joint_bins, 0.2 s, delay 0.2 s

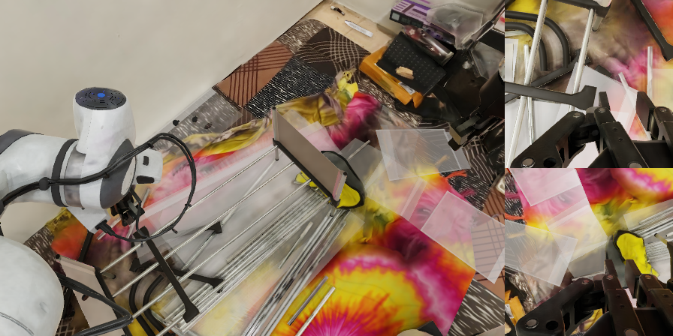R joints 14 -38 -30 -134 -18 100 -8, 346 -467 381, -1 -1 -100, 1 100 -1, 16. L joints -8 20 -11 -104 19 111 37, 573 177 190, -11 30 -95, 92 40 2, 32. Camera 242 11 890, 40 -20 -90, -44 -90 0

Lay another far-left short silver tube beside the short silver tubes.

128 128 128 128 128 128 128 46 129 136 130 134 131 130 129 93
